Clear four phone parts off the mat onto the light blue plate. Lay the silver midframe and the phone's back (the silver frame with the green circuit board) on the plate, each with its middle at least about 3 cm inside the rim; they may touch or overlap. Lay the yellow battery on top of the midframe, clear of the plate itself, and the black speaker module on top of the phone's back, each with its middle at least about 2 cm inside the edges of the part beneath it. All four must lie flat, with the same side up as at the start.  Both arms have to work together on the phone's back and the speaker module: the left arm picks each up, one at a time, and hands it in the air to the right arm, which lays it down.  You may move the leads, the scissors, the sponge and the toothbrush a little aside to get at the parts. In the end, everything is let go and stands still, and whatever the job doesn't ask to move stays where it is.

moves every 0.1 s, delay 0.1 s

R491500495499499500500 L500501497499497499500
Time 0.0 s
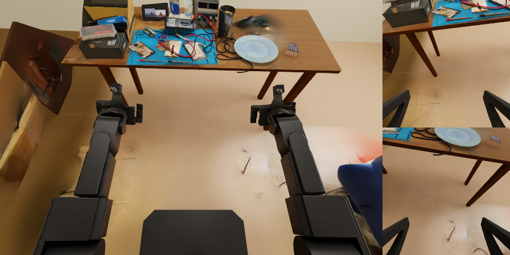C561 R574633348507555584599486501099e581609230 L440631346491552585599515501099e435609228

R484501489498498501500 L500501494499495498500
R461498478497494503500 L503500487498489496500
R445501466495492503500 L505500481497484494500
R436501460494491504500 L508499478497481492500
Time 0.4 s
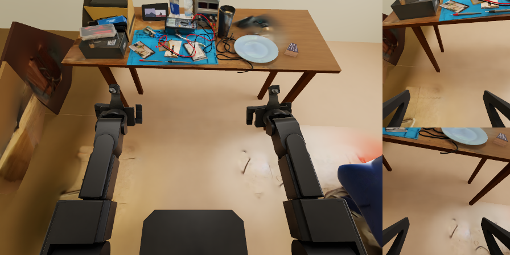C561 R563633342501558581599487508099e578609227 L439632342481556581598513515099e440610226

R436498462495491504500 L506497476497480492500
R439493465496491504500 L505497476497479492500
R439495463495491504500 L504498475497479493500
R439496462495491504500 L506499476497480492500e523501498
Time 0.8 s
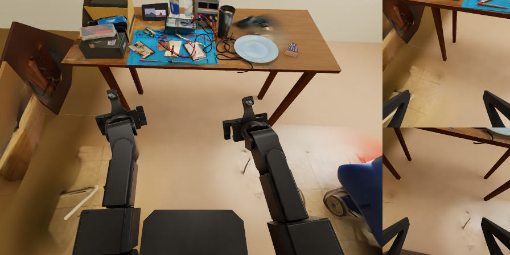C561 R539633328489565575597492521099e570611219 L440631332463562569590506543099e454612223

R438497462495491504500 L505500476497480492500e515500500
R444496465495492504500e486500487 L506499482497485495500
R448496467495493504500e491500491 L505499485498487495500
R465497477497494502500 L507499490499491495500e502500504
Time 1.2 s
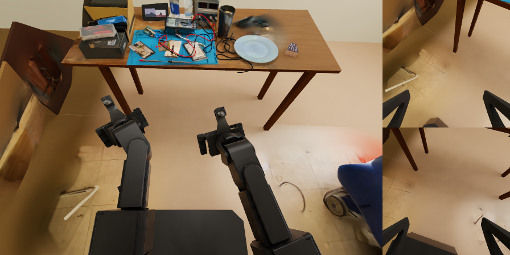C561 R515632314477570568594498534099e563612214 L441632322452570553575501566099e460612223

R477499482497496502500 L501498494499493497500e488500505
R489499490 L499496501
R494499494 L497497503
R498500495 L498498503
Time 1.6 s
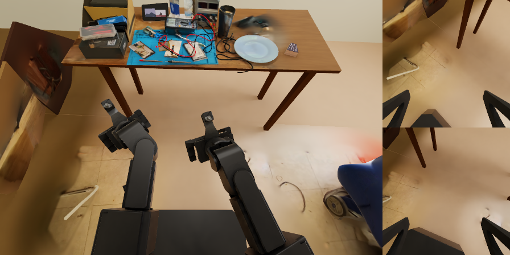C561 R512631312474571566593500536099e562612213 L442632321451571551573501568099e460612224

R499500495 L498498503
R499500495e503500497 L499498503
R499500495 L498498503
R499500496 L499499501
R502501498
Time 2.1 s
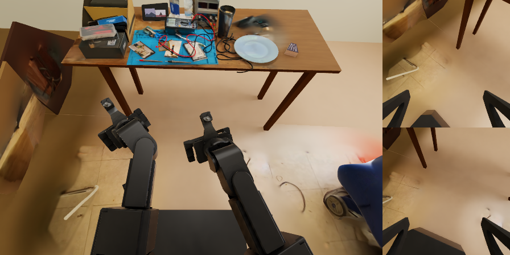C561 R511631311474571566593501536099e562612213 L441631322451571551573501568099e460612224

R502501499
R502501500
R502501500
R502501500
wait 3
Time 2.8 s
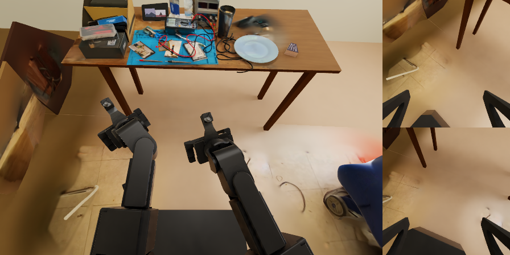C561 R511631311475571566593500536099e562611213 L441631322451571551573501568099e460612225

hold
B505500501
B510500501
B515500501
B519499500
B520499500
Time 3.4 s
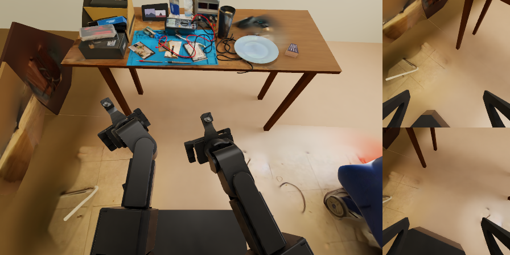C561 R511631312475571566593500536099e562611214 L441631323451571551573501568099e460612226

B521499500
B520499500
B520499501
B520499501
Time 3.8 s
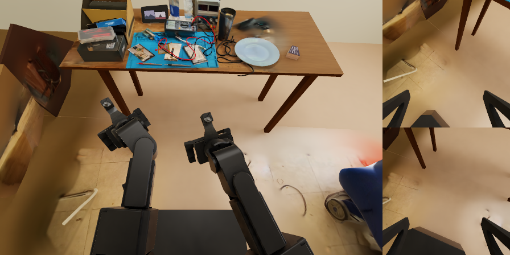C560 R510629317475571566594500535099e561609218 L440629328452571552573501568099e458610230

B520499500
B521499500
B521499500
B521498500
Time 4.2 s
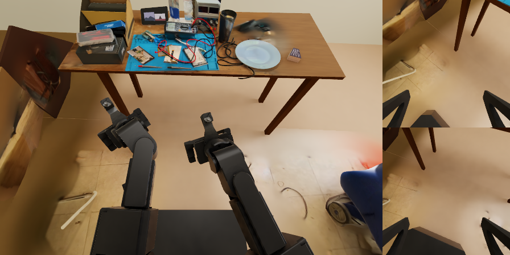C560 R510630314475571566593500536099e561611216 L440630325451571551573501568099e458611228

B521498501
B521498501
B520499500
B520499500
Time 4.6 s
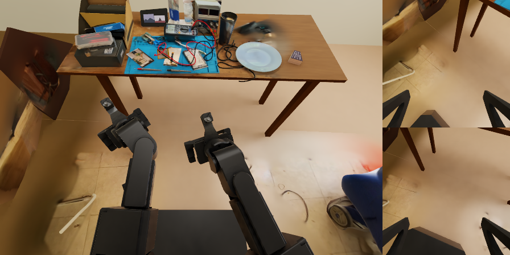C560 R510628311475571566593500536099e561608213 L440628322451571551573501568099e458609224

B520499500
B520499500
B521499501
B521498501
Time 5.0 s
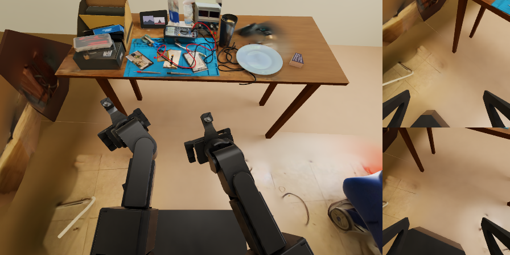C561 R510630314475571566593500536099e561610215 L441629325452571552573501568099e458610227

B521498500
B521498500
B521499500
B520499500
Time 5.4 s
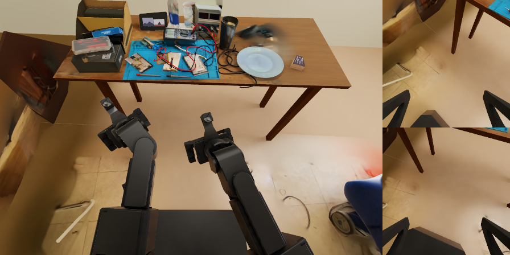C560 R513634313474571566593500536099e565614215 L443634323451571551573501569099e462614226

B520499501
B520499501
B520499500
B521499500
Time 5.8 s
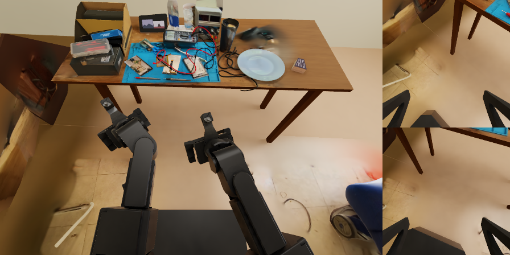C560 R511631314475571566593500535099e562611216 L441631325452571552573501568099e459611228

B521498500
B521498500
B521498501
B520498501
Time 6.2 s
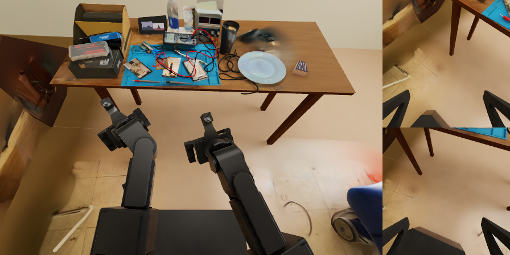C560 R510630315475571566593500536099e561610217 L441629326452571551573501568099e459610229

B520499500
B520499500
B520499500
B521499501
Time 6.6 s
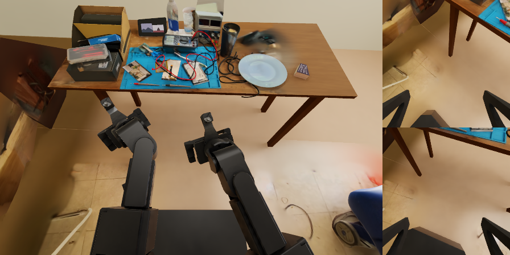C561 R509628314475571566593500536099e560608216 L439628325451571551573501568099e457609228

B521499501
B521499500
B521498500
B520498500
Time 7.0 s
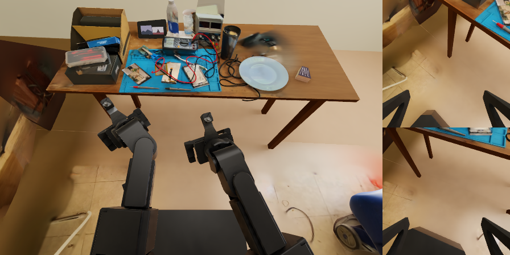C561 R510631315475571566593500536099e561611216 L440631326452571552573501568099e458611228

B520498500
B520499500
B520499501
B521499501
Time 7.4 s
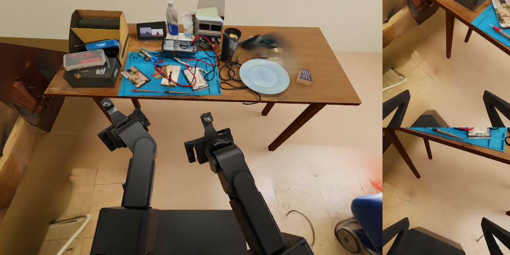C561 R510630314475571566594500535099e560610215 L440630325452571552574501568099e458610228

B521499500
B521499500
B521499500
B520498501
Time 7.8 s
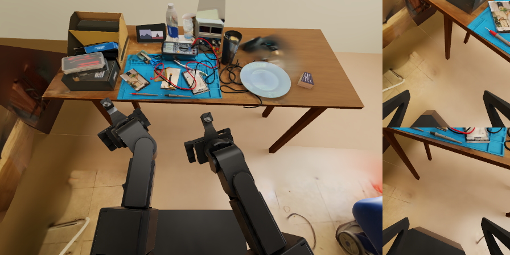C560 R510628313475571566593500536099e561609215 L440628324452571551573501568099e458609227

B520498501
B520498500
B520499500
B521499501
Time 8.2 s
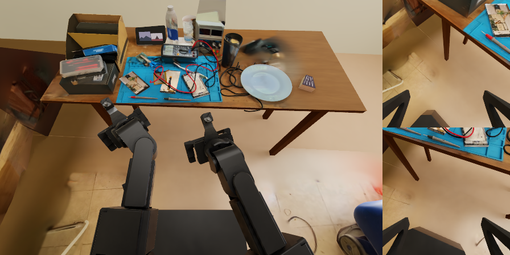C560 R512630316474571566593500536099e563610218 L442629326451571551573501569099e460610229

B521499500
B521499500
B521499501
B520499501
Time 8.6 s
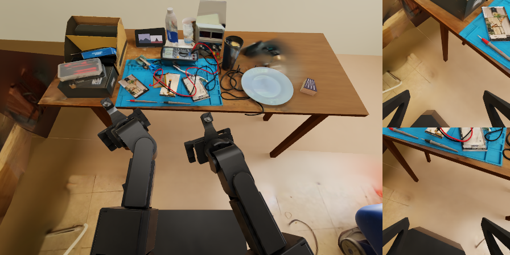C560 R512630313476571566594500534099e561610214 L443630325453571552574501567099e459610228

B520498500
B520498500
B520498500
B521499500
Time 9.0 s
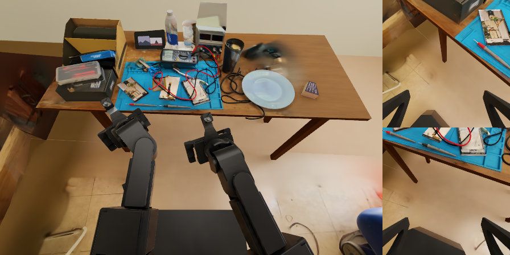C560 R516630316475571566593500536099e567611218 L446630327452571552573501568099e464611230

B521499501
B521499501
B521499500
B520499500
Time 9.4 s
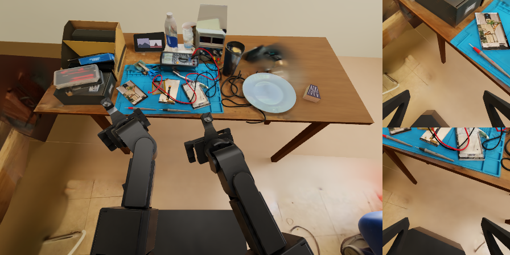C560 R511629314475571566594500535099e561609215 L441629325452571552573501568099e459610227

B520499500
B520498500
B520498501
B521498501
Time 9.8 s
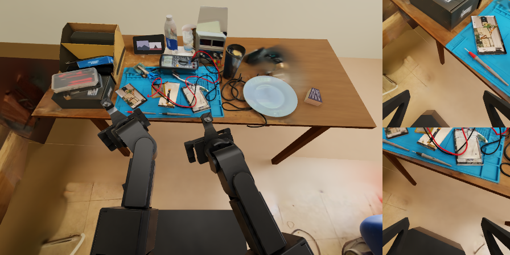C559 R510629315474571565593500537099e562610217 L440629325451571551572501569099e459610228

B521499500
B521499500
B521499500
B521499500
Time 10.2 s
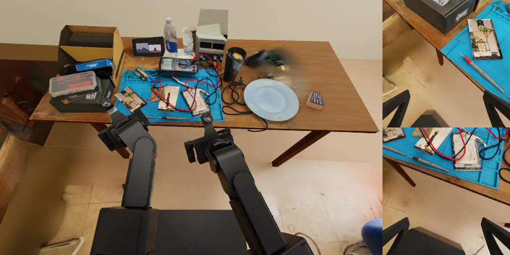C560 R512629315474571566593500537099e564609217 L442629325451571551572501569099e462610228

B520499500
B520499501
B520499501
B520498501
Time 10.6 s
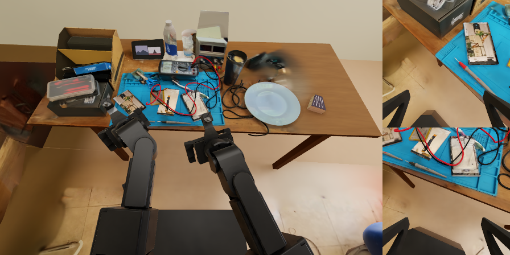C560 R512629316474571566593500536099e563610218 L442629326451571551573501568099e460610229

B521498500
B521498500
B521498500
B521499500
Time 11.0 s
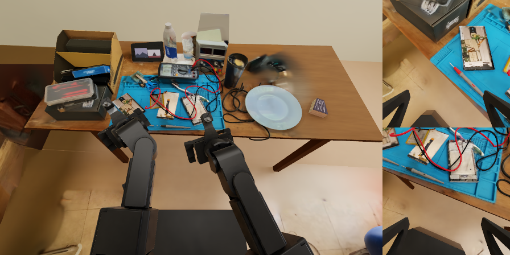C560 R509629317475571566594500535099e559609219 L439629329452571552574501568099e456610231

B520499501
B520499501
B520499500
B520499500
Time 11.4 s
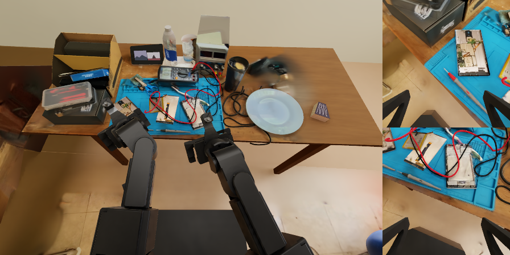C560 R512629315475571566594500535099e563610216 L442629326452571552573501568099e460610229

B521499500
B521499500
B521499501
B521498501
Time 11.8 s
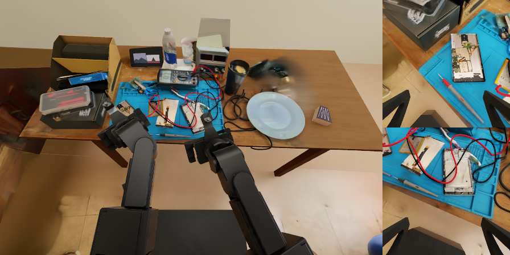C560 R508632310475571566593500536099e559612211 L438631321452571552573501568099e456612223

B521498500
B520498500
B520499500
B520499500
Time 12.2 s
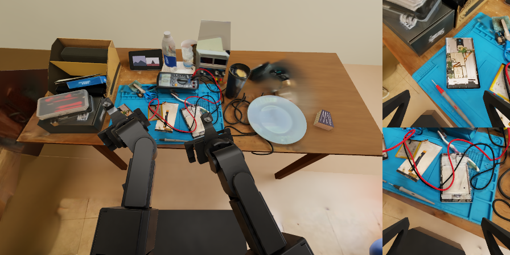C562 R516628312475571566594500535099e566608213 L446628323452571552574501568099e463609226

B520499501
B521499501
B521499501
B521499500
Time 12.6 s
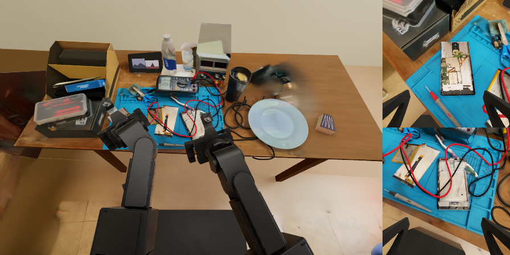C560 R510630313475571566594500535099e561611214 L441630324452571552574501568099e458611227

B521499500
B520498500
B520498500
B520498500
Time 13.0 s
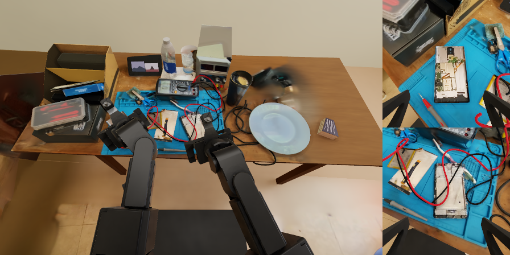C561 R515631310475571566594500535099e566611211 L446631321452571552574501568099e463612224

B515499501
B511499500
B506499500
hold
